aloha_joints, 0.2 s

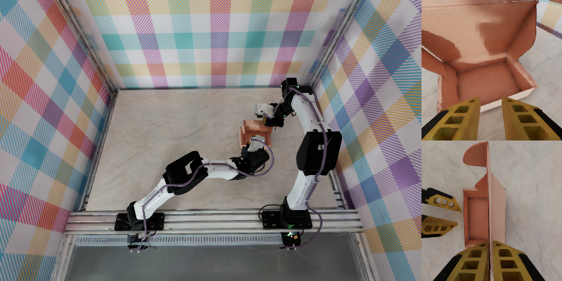R joints 0 108 97 -70 -23 -87, 393 -243 162, 14 39 -91, 99 -5 13, 1. L joints -68 137 92 12 -41 -23, 328 -206 66, 85 -33 -41, -36 -93 0, 24. Camera -162 0 963, 50 0 -86, -1 -100 -1
[-1.181, 2.387, 1.607, 0.214, -0.722, -0.405, 0.26, -0.003, 1.883, 1.698, -1.221, -0.403, -1.520, 0.01]

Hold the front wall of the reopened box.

[-1.161, 2.404, 1.629, 0.194, -0.705, -0.387, 0.26, -0.003, 1.883, 1.698, -1.221, -0.403, -1.520, 0.00]
